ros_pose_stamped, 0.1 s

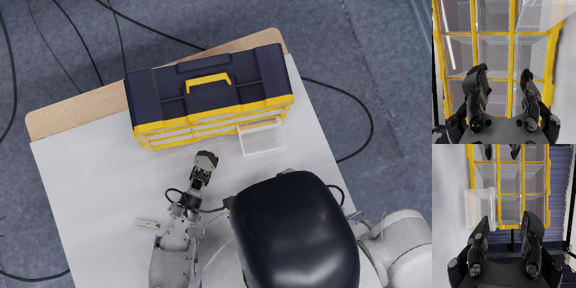R 242 -135 125, 85 52 7, -8 -1 100, 56. L 357 27 125, 74 -66 7, 6 -4 -100, 55. Camera 126 90 1815, 15 -5 -99, -34 -94 0
right_pose: {position: {x: 0.2418, y: -0.1351, z: 0.1247}, orientation: {x: 0.323, y: 0.600, z: 0.632, w: 0.368}}
right_gripper: {position: 0.0563}
left_pose: {position: {x: 0.3568, y: 0.0267, z: 0.1246}, orientation: {x: -0.276, y: 0.625, z: -0.664, w: 0.302}}
left_gripper: {position: 0.0555}

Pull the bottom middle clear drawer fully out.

right_pose: {position: {x: 0.2476, y: -0.1320, z: 0.1194}, orientation: {x: 0.308, y: 0.602, z: 0.630, w: 0.380}}
right_gripper: {position: 0.0552}
left_pose: {position: {x: 0.3594, y: 0.0178, z: 0.1190}, orientation: {x: -0.253, y: 0.633, z: -0.665, w: 0.306}}
left_gripper: {position: 0.0551}
